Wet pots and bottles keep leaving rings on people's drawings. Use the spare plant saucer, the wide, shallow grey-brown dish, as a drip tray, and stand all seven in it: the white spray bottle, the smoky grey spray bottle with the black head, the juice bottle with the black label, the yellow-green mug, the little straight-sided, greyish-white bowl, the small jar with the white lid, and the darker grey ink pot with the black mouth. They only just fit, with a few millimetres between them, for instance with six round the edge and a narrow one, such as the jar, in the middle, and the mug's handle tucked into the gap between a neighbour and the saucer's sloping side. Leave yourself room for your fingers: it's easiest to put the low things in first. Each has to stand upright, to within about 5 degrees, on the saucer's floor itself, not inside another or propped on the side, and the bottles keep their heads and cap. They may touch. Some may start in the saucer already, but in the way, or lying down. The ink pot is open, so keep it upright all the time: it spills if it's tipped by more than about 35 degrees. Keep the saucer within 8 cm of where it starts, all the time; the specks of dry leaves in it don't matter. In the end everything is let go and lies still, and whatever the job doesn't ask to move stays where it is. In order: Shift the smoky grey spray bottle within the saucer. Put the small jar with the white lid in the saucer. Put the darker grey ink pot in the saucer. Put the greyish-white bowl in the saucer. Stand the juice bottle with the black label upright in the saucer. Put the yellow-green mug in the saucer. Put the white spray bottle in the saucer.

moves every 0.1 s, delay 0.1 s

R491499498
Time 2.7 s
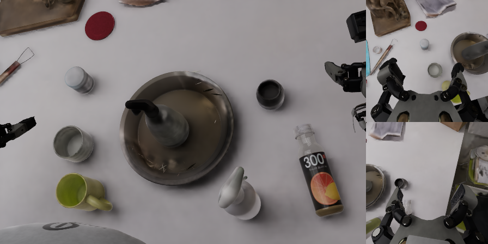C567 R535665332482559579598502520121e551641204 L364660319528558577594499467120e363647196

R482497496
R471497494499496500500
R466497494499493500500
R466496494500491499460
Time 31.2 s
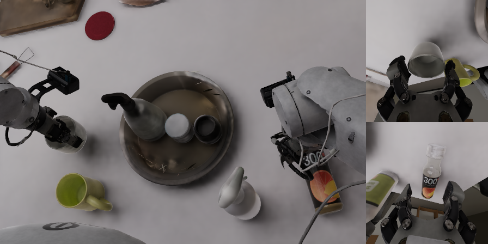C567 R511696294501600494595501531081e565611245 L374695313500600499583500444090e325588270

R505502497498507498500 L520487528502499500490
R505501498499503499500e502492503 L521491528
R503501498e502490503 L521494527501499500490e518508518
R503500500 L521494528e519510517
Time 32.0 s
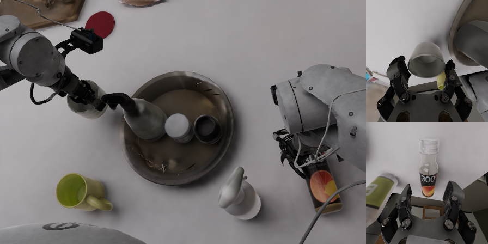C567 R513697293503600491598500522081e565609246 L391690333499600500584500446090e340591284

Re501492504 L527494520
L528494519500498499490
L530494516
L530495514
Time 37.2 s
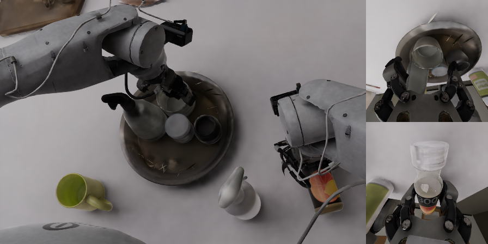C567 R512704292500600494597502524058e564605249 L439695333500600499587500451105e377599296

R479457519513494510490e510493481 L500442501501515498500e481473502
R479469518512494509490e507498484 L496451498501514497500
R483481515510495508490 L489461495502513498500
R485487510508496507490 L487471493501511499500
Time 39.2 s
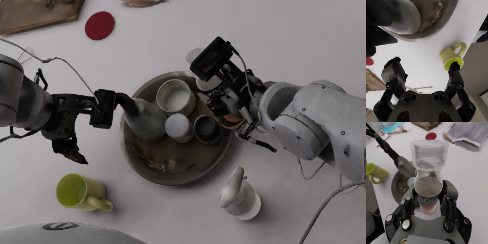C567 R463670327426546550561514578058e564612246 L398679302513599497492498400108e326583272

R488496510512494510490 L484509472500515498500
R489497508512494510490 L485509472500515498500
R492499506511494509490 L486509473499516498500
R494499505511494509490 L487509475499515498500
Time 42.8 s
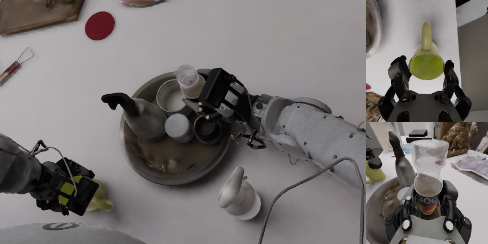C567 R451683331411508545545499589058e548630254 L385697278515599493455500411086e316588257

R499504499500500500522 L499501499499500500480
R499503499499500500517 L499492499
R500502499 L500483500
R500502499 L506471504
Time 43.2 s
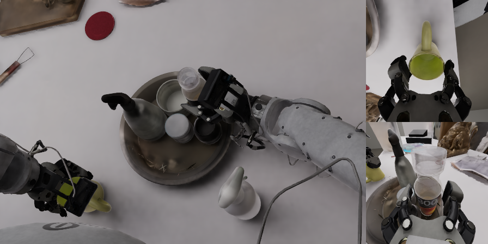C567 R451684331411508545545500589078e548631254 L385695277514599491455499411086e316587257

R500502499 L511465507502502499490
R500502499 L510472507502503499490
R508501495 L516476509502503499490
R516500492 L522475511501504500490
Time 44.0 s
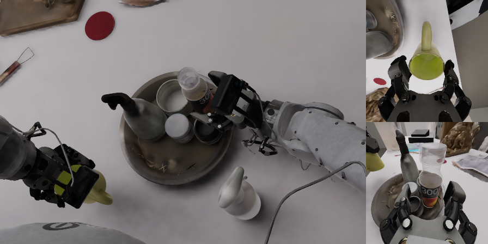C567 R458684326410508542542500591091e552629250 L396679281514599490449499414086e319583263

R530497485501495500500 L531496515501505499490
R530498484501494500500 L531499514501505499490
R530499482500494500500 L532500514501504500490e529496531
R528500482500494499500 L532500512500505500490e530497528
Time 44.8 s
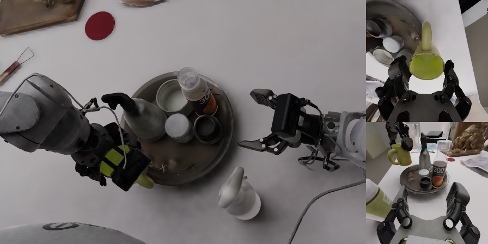C567 R480682309403507524524500597099e561622243 L419678290513599489438500422086e341582286

R521500474500494500500 L521499508500504499490
R517500472500493499500 L518499507500504500490
R514500471500493499500 L516499506500505500490
R510498470500494500500 L513499505500505499490
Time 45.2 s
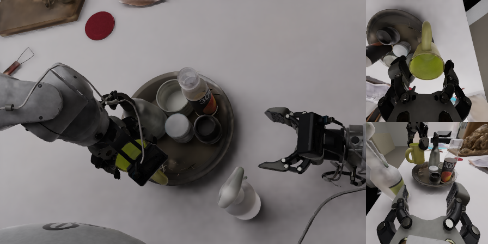C567 R487682298401507514514500599099e564618239 L427679293512599488433499426086e348582290

R508499470500494500500 L510499504501504499490
R505499471500493501500 L509498503501504499490e511491505
R503499473499493501500 L509498503500504499490e512488505
R503500477499495500500 L506498506
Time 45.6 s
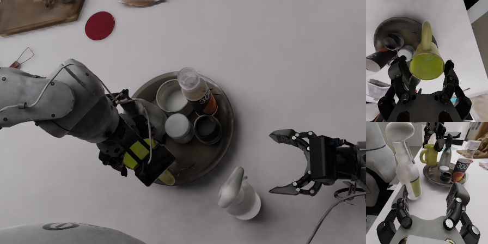C567 R490681286400506504504500600099e566616236 L431679293512598487429500430086e353581292

R503500480500497500500 L506498505
R502499488 L505498502
R501499489 L503498501
R502500488 L502498502e506489501
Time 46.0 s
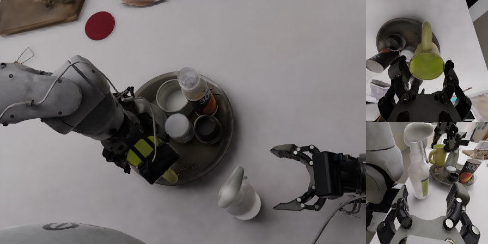C567 R490681279400506500500500600099e567614234 L432679294511599487428499431086e355580293

R502501491 L502498502e507487501
R501500493 L500498503
R501500493
R501501495
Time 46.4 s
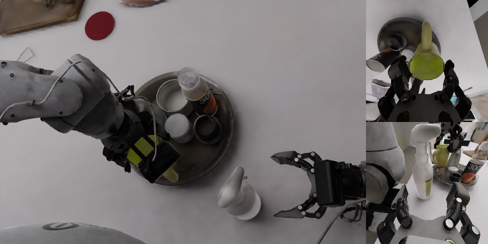C567 R490681276400506500500500600099e568613232 L432679295511599488428500431086e357577293

R501500495
R501500494 Le507488501
R502501495 Le508487501
R501500495
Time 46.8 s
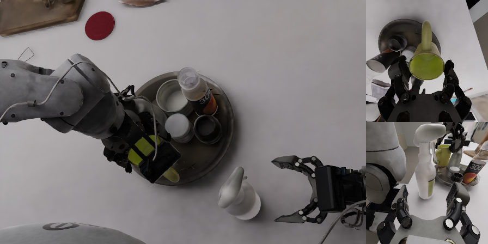C567 R491681274400506500500500600099e569613231 L433678295512599488428500431086e358576293

R501500494
R501500495
R501501497
Le505493500
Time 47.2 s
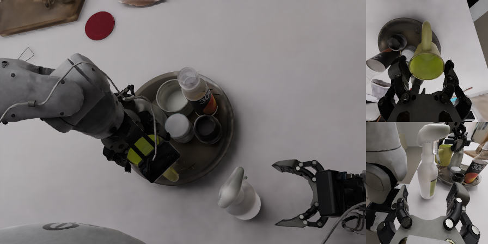C567 R491681272400506500500500600099e569612230 L432678295512599488428500431086e358574294

Le504494500
hold
hold
hold
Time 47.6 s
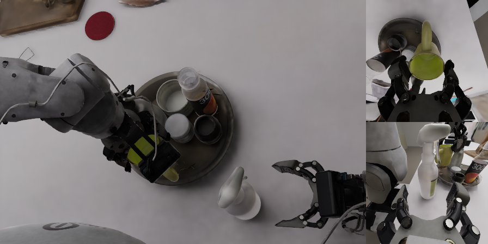C567 R491681272400506500500500600099e569612230 L432678295512599488428500431086e359574294

R494500500 L499509502
R486501500 L498517504
R477500499 L495524504
R472499499500499500500 L495528505
R471499500 L496526504
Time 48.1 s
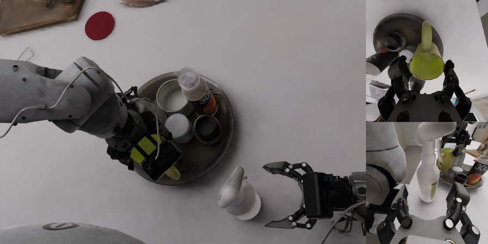C567 R485682272400507500500500600099e568613231 L432685297512599488428501431086e360577294

R471499501 L497522503
R474499500 L498516502
R477498500 L498512502e507501502
R483498500 L499508501e507497502
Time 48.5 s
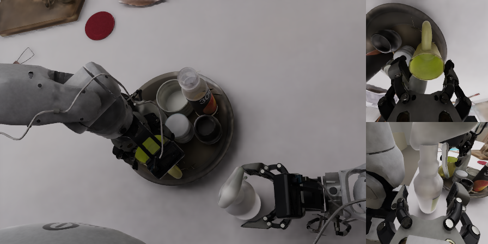C567 R474682272400507500500500600099e567616233 L430693299512599488428500431086e361582295

R488498500 L498505502
R493499501500500501460 L499504501500500500514
R495499501500500501460 L500503500500500500512
R497499501500500500463 L499502499500500500509
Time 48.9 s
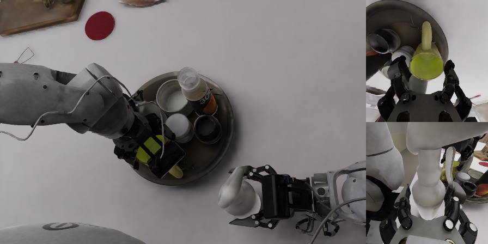C567 R470682272400507500500500600080e566617234 L430695299512599488428500430091e362582295

R498499501500500500477 L499502499
R499499501501499500477 L499492499e501490500
R499499501501499500477 L499483499e500483499
R499490502 L497472496
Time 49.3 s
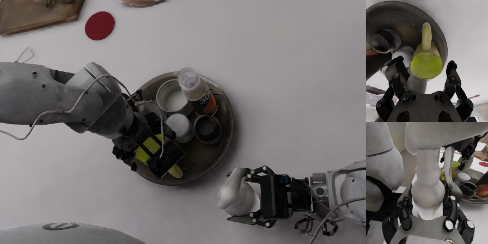C567 R470682271400507499499500600074e566617234 L430693299512598488428500430096e362580295

R498481503 L493467491500499500500
R494470508500501502490 L490475484500498499500
R490465513 L488486479500498499500
R492472511 L490494481
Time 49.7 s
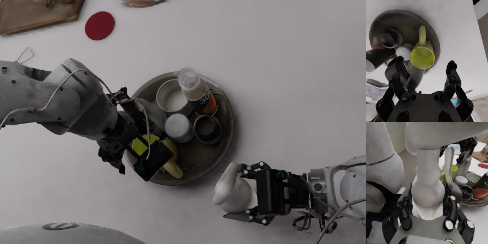C567 R468675273400507500500501600074e568614232 L428682295513598488430501429096e357572293

R490474514 L488497483499499500500
R486472517501501500490 L485498481499498500500
R487472517e501499499 L486500481499498500500
R487473516e500501500 L484500484499498499500
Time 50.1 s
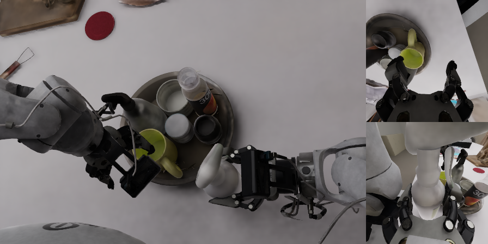C567 R464666279400508501501501600074e569612233 L423681287514598487432500427096e351570290

R485472518501501501490 L480499485499497499500
R486474514 L483499488
R486476513501501502490 L481499491499498500500e477505486
R486477515 L477499493499497499500e472506482
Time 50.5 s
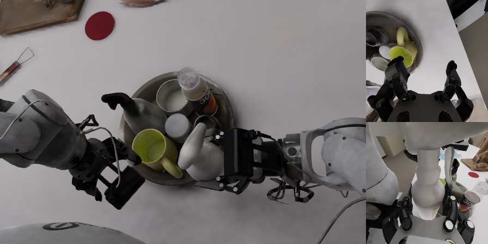C567 R459657285400508502502501600074e568612234 L416680282516598487434500425096e343570286

R490481511 L485500494
R490487509 L486500496499498500500
R488490510501501501490 L483500498499498500500
R491491508 L487500498
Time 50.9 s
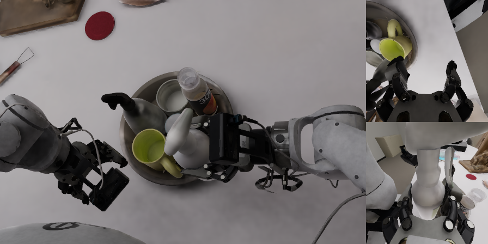C567 R455653290400508503504501600074e567612236 L409680281517598487437501423096e335571280

R492494506 L490500498499498499500
R490497507500501501490 L489500498499497499500
R493496507 L491500498
R495497504 L493500498499498499500
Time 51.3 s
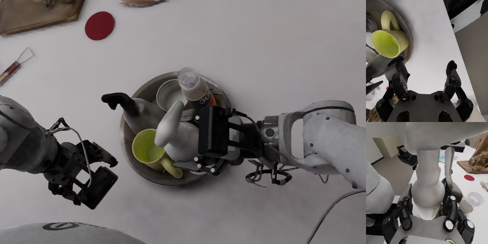C567 R452652292400507505505501600074e566614239 L405680281519597486440500420096e330572276

R494498505501501501490 L493500498499498499500
R495497504 L495501498
R496498502 L496500498499499499500
R496499503 L494500498499498499500
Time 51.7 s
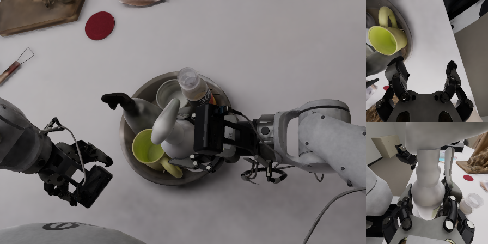C567 R450653293400507506506500600074e565615240 L403680281520597486441500419096e328572273

R496499503 L494500498
R496500502 L495500498
R495500502500501501490 L494500498
R496499502 L495501498
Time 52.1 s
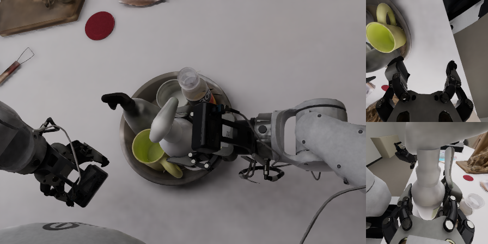C567 R449654295400507507507500600074e565616241 L401679281521597486443500418096e326572271

R497498500 L498501498e501495500
R498497500 Le503495502
R498497500
R499497500
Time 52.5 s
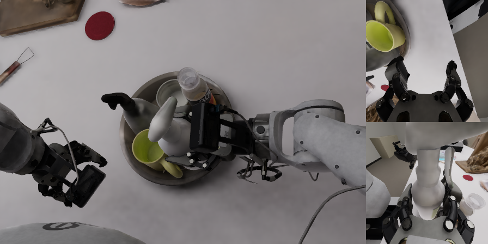C567 R449654295401507507507501600074e564616241 L400680281521597486443500418096e326571270

R499497500
R499497500
R499498500
hold
hold
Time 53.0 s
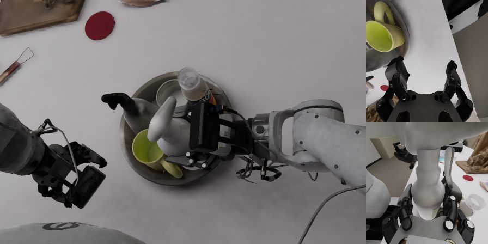C567 R448654295400507507507501600074e564617242 L400680280521597486443500418096e326571270

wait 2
R498507502
R496515503
R495524503
R494529503
R494531504
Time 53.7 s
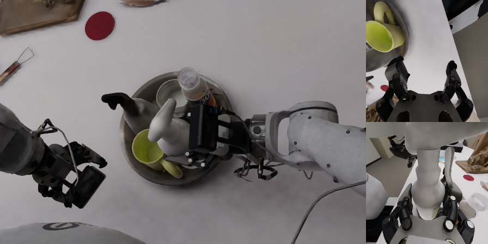C567 R447659296400506507507500600074e561620244 L400680280521597486443500418096e326571270

R494531504
R494529504
R494528503
R495524502
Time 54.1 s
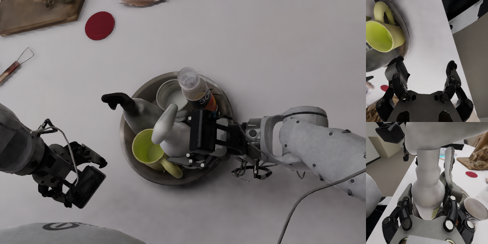C567 R444671298400506507507500600074e556626247 L400680280521597486443500418096e326571270

R496521502
R497516502
R498513501e494509498
R499509500e496508497
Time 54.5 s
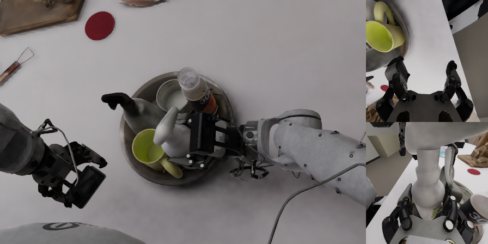C567 R442678299400506507507500600074e552629249 L400680280521597486443500418096e326571270

R499506500
R500504500500500500522
R500503500500500500522
R500503500500500499517
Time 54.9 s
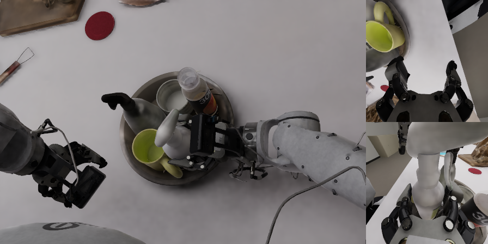C567 R442679300400505507507500600084e551631249 L400680280521597486443500418096e326571270

R501506499
R501505499
R501505499
R510504499
R519503498
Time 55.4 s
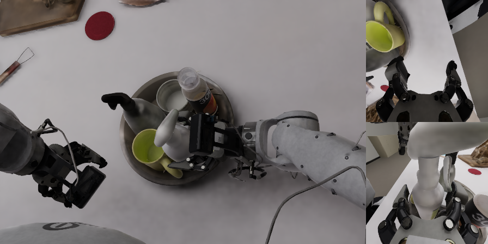C567 R442679300400505507507500600094e552631248 L400680280521597486443500418096e326571270

R529502498499502497500
R532500498498503495500
R533498498497505493500
R533496499497506492500
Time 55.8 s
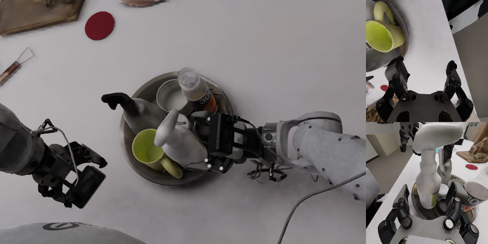C567 R452678299401510510510502599094e557626244 L400680280521597486443500418096e326571270

R532496498497507492500
R530496498496507492500
R527497497496506492500
R525497498497506491500
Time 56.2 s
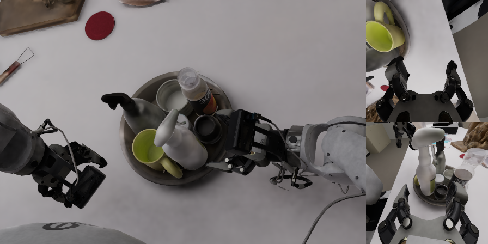C567 R464676298404521519520506598094e565617236 L400680280521597486443500418096e326571270

R523497498496507491500
R520497498496507492500
R513499498498504495500
R510500499498504495500
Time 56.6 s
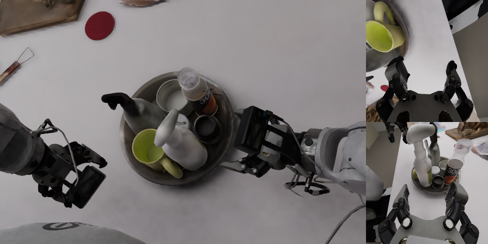C567 R472674298409532526530508595094e570610230 L400680280521597486443500418096e326571270

R512500500497505493500
R509500499498503495500
R507500499498504495500
R508501499496506493500
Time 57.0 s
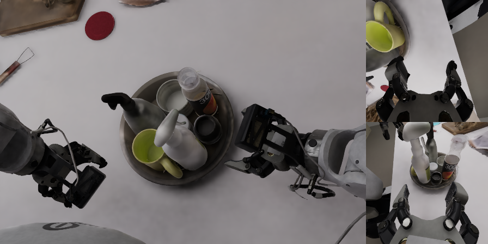C567 R475674298413539530536509593094e571606227 L400680280521597486443500418096e326571270

R506500499498504495500
R506500499499503496500
R508502498497504494500
R506501499498503496500
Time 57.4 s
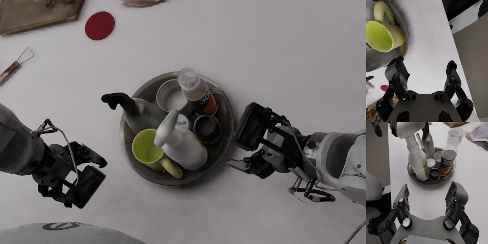C567 R477674298418546534542509590094e572603224 L400680280521597486443500418096e326571270

R505500499
R508501499499501498500
R507501499
R504501500
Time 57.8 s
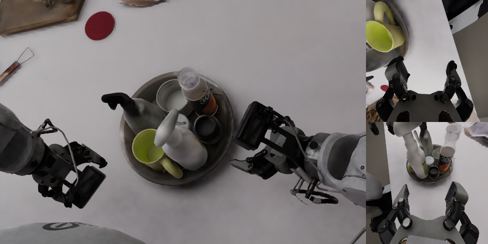C567 R479673298420549535544509589094e573602223 L400680280521597486443500418096e326571270

R502502499
R502502499
R502502499
R503503500
R502502500
R501501499
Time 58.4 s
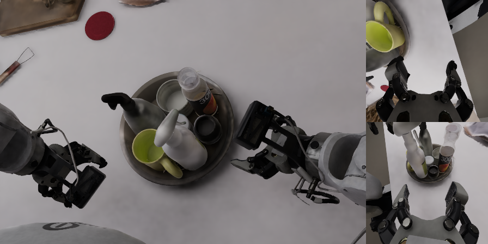C567 R480673298420549535545509589094e573602223 L400680280521597486443500418096e326571270

R501501499
hold
hold
hold
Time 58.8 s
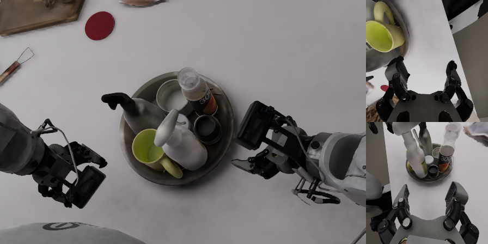C567 R480674298420549535545509589094e573601223 L400680280521597486443500418096e326571270

hold
hold
hold
hold
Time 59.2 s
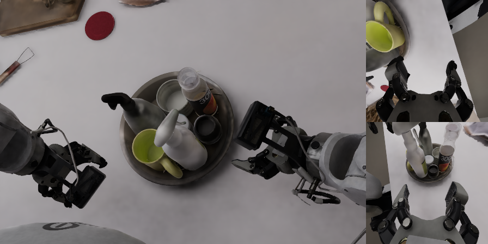C567 R480674298420550535545509589094e573601223 L400680280521597486443500418096e326571270

hold
hold
hold
hold
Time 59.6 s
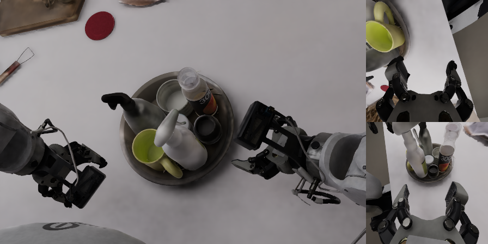C567 R480674298420549535545509589094e573601223 L400680280521597486443500418096e326571270

done
